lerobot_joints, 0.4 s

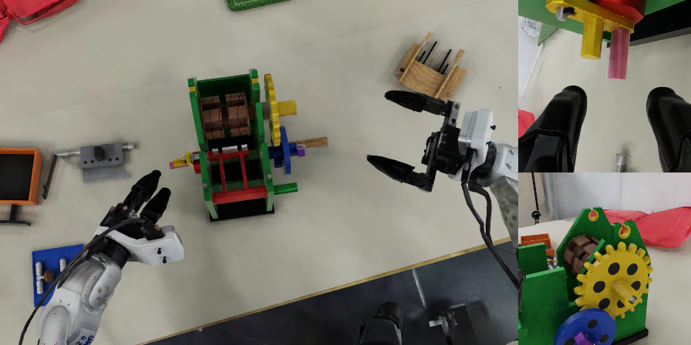R joints -19 -60 -6 4 66 6 58, 317 -174 207, 55 83 11, 83 -55 -1, 81. L joints -30 60 -27 7 11 -21 -16, 355 122 79, 69 -64 -34, -49 -7 -87, 27. Camera 149 32 835, 24 -7 -97, -27 -96 0
{"right_j1.pos": -19.1, "right_j2.pos": -60.2, "right_j3.pos": -5.9, "right_j4.pos": 4.1, "right_j5.pos": 65.6, "right_j6.pos": 6.0, "right_j7.pos": 57.8, "right_grip.pos": 98, "left_j1.pos": -30.5, "left_j2.pos": 59.5, "left_j3.pos": -26.9, "left_j4.pos": 7.1, "left_j5.pos": 10.8, "left_j6.pos": -21.3, "left_j7.pos": -16.4, "left_grip.pos": 33}

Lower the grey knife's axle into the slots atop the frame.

{"right_j1.pos": -19.1, "right_j2.pos": -60.2, "right_j3.pos": -5.9, "right_j4.pos": 4.1, "right_j5.pos": 65.6, "right_j6.pos": 6.0, "right_j7.pos": 57.8, "right_grip.pos": 99, "left_j1.pos": -19.7, "left_j2.pos": 56.9, "left_j3.pos": -20.2, "left_j4.pos": -0.4, "left_j5.pos": 2.7, "left_j6.pos": -8.3, "left_j7.pos": -6.8, "left_grip.pos": 61}
